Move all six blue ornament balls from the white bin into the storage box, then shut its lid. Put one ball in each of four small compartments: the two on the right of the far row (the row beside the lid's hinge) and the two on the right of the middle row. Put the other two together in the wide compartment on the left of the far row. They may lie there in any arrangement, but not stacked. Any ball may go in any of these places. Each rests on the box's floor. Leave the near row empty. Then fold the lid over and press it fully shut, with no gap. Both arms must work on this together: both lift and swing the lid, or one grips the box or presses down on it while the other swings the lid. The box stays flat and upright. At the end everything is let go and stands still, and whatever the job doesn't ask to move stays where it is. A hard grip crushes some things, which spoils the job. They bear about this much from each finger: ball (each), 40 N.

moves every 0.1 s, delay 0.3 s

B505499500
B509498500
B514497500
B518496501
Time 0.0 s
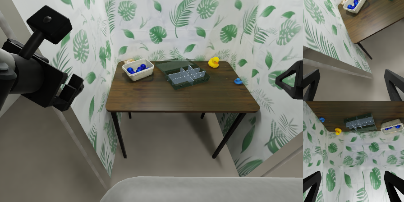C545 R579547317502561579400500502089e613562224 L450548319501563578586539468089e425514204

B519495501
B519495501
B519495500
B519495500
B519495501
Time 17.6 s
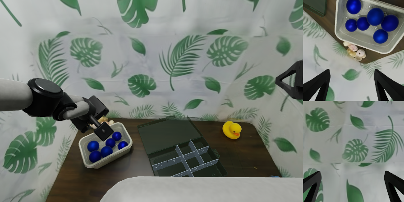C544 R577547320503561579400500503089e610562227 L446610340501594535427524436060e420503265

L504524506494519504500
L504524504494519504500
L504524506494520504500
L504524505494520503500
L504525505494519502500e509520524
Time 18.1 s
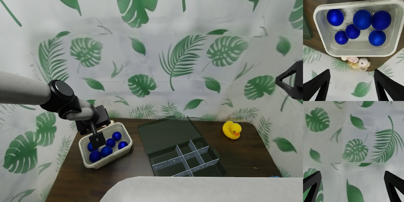C544 R577547320503561579400500503089e610562227 L445623342499597523409509460060e423508278

L504526504494519502500
L503527503494518502500
L504524502494517501500
L505516502496511500500
L504513502497508500500
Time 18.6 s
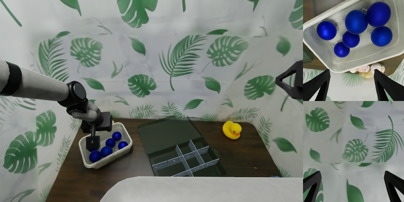C544 R577547320503561579400500503089e610562227 L445635345499599514400500492060e429517290

L502512501497508500500
L502511501497507500500
L504509500498505500500
L503508500499504500500
L502508500498503500500
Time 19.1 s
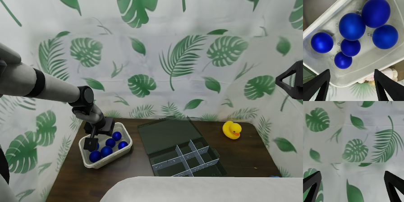C544 R577547320503561579400500503089e610562227 L445642346500600509400499509060e433523296

L501508500498503500500
L503508500499503499500
L503505499
L502502500
hold
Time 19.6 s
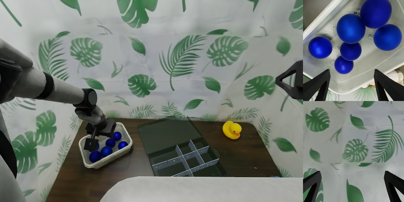C544 R577547320503561579400500503089e610562227 L445646347499600507401498516060e435527299

L502500501
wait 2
L501508504
L501516506
L502526504
L504531502
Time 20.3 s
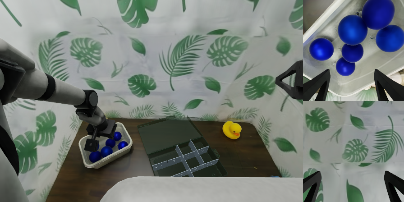C544 R577547320503561579400500503089e610562227 L446648347500600507401499517060e436529299

L504531501
L503528500
L502525500
L502523501
L503518500
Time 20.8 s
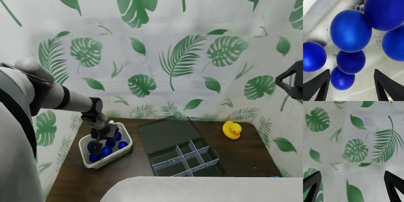C544 R577547320503561579400500503089e610562227 L446659350500600506401499517060e439538303

L503513500
L502506500500501500495
L501502501500501500495
L501500501500500500491
L500500501500500500491
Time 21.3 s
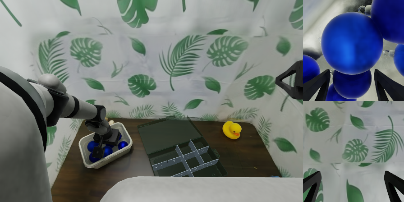C544 R577547320503561579400500503089e610562227 L446669350500600506401499517059e444548304

L500500500500500500491
L500500500500500500491
L500500500500500500495
L500500500500500500495
L498493500500500500495
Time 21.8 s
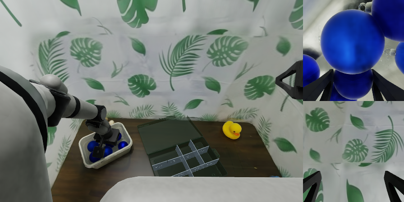C544 R577547320503561579400500503089e610562227 L446669350500600506402499518050e444548304

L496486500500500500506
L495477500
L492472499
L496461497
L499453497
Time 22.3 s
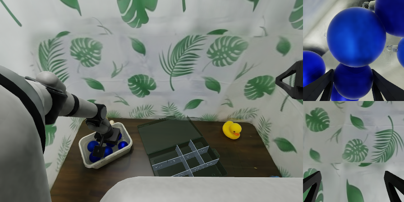C544 R577547320503561579400500503089e610562227 L448666350502600506402500519050e443545304

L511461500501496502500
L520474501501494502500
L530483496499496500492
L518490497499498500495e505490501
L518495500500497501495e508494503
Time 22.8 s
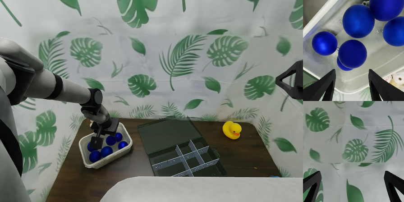C544 R577547320503561579400500503089e610562227 L451647350500600507401499516045e438529301

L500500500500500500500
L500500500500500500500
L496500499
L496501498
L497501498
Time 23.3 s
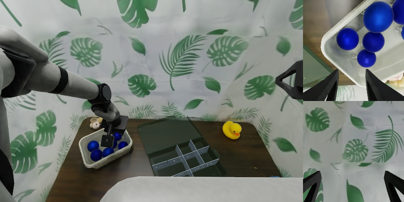C544 R577547320503561579400500503089e610562227 L460644349501600506401501513036e440526301

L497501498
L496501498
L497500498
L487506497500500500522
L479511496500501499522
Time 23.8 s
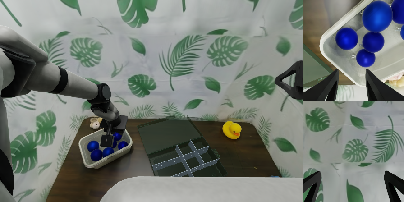C544 R577547320503561579400500503089e610562227 L459644349501600506401500512036e439526301

L482509497500501499512
L485509499
L489509501
L488510501502501498500
L492508500
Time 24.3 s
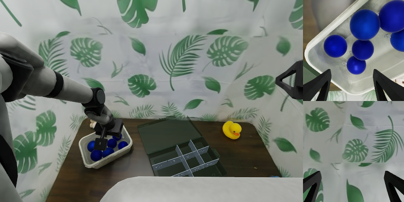C544 R577547320503561579400500503089e610562227 L453647347501600505401500512057e438528301

L490507500
L493504501
L496504501
L497505501
L496507501
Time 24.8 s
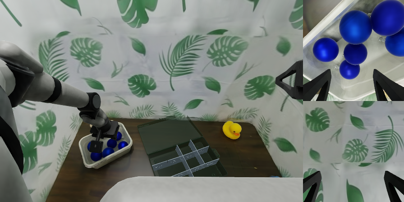C544 R577547320503561579400500503089e610562227 L449651347503600506401502513057e437531300

L498507501
L499506502
L501503502
L503501503
L503500503
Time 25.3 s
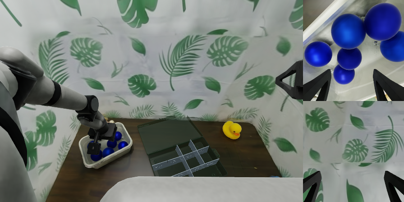C544 R577547320503561579400500503089e610562227 L446654346502600506401501512057e437532300

L503500503
L502500503
L503500503
L502500502
L501500501
hold
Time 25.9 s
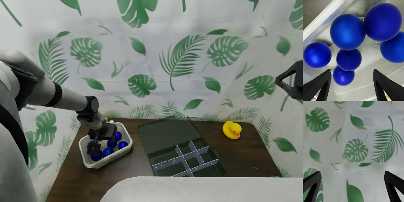C544 R577547320503561579400500503089e610562227 L446654347502600506401502513057e437533301

hold
L502508503500501499500
L503516505
L505522503
L507522501500502499500
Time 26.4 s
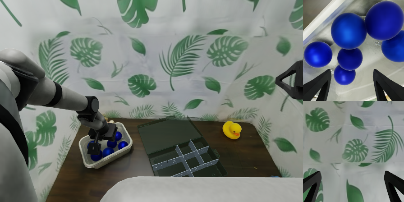C544 R577547320503561579400500503089e610562227 L446654347503600507401502513057e438534301

L505516500
L503512500
L501510501
L501510501
L502509499
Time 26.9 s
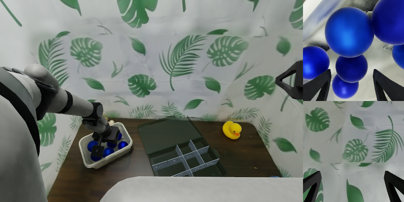C544 R577547320503561579400500503089e610562227 L448663349504600507401503515057e441542303

L502506500
L502506500
L501507501
L501506500
L501504499
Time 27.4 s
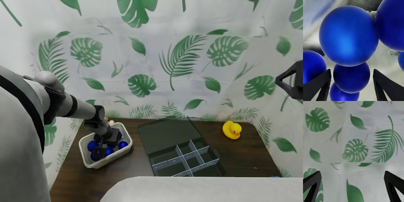C544 R577547320503561579400500503089e610562227 L448667349504600507401503515057e443546304

L501503500
L501501501500500500495
L501501500500500500495
L501500500500500500491
L500500500500500500491
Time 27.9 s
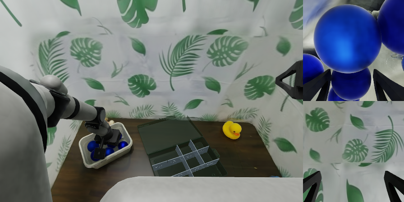C544 R577547320503561579400500503089e610562227 L448669350504600507401503515057e444548304

L500500500500500500491
L500500500500500500491
L500500500500500500495
L500500500500500500495
L500500500500500500495
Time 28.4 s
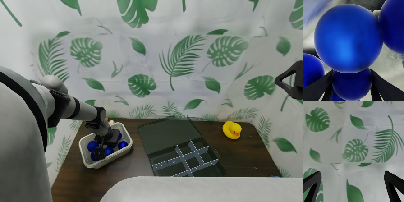C544 R577547320503561579400500503089e610562227 L448669350504600507401503515046e444548304

L500500500500500500506
hold
hold
L498493500
L496486500
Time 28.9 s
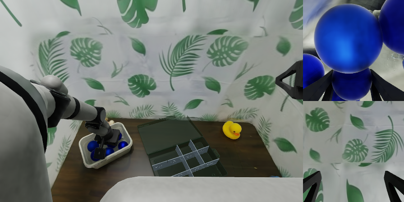C544 R577547320503561579400500503089e610562227 L448669350504600507401503515046e444547304

L494477499
L491472498
L493462497
L496453495
L514456497500496502500
L531464498500493502500
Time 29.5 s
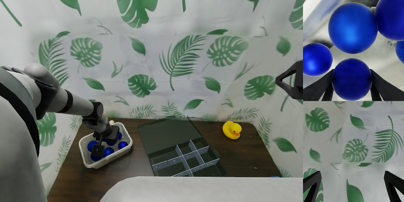C544 R577547320503561579400500503089e610562227 L449660349506600508402505517046e440540303

L541482496498494501500
L537494496498495501500
L533499497499496501500
L525500497
L525499500500498500500
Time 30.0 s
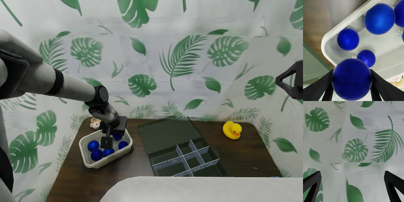C544 R577547320503561579400500503089e610562227 L461644348504600508400503509046e438525300

L529500499499496501500
L539500498499496501500
L528500498
L525502495499497500500
L528502497499495501500
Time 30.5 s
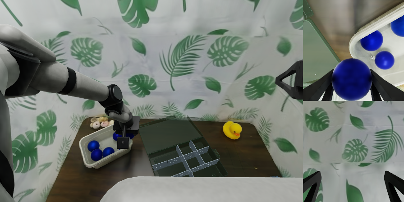C544 R577547320503561579400500503089e610562227 L475644348503600508400502502046e441526303

L538501496498496500500e518503509
L529500496e515501507
L524501497499498501500
L525500500500495503500
L537500498500495501500
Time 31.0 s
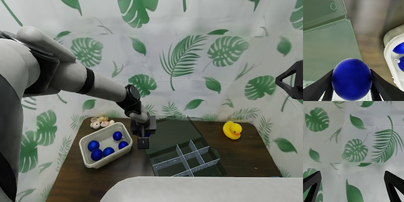C544 R577547320503561579400500503089e610562227 L492644347504600507400504497046e447528306

L528501496
L524502494498498501500
L528501497498496502500
L539500497499495500500
L527501496
